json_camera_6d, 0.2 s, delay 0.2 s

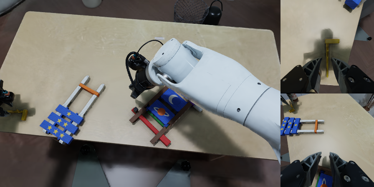R -18 -31 697, -44 14 89, 51 -78 37, 21. L -491 60 760, -1 43 90, 2 91 -43, 26. Camera 745, 0 -41 -91
{"right": {"position": [-0.018, -0.031, 0.697], "rotation": [-0.744, -0.612, -0.269, 0.507, -0.779, 0.370], "gripper": 0.021}, "left": {"position": [-0.491, 0.060, 0.760], "rotation": [1.000, -0.008, 0.018, 0.015, 0.905, -0.425], "gripper": 0.026}}

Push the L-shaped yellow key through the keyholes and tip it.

{"right": {"position": [-0.018, -0.031, 0.697], "rotation": [-0.744, -0.612, -0.270, 0.506, -0.779, 0.370], "gripper": 0.022}, "left": {"position": [-0.492, 0.066, 0.771], "rotation": [1.000, -0.010, 0.018, 0.017, 0.906, -0.423], "gripper": 0.026}}
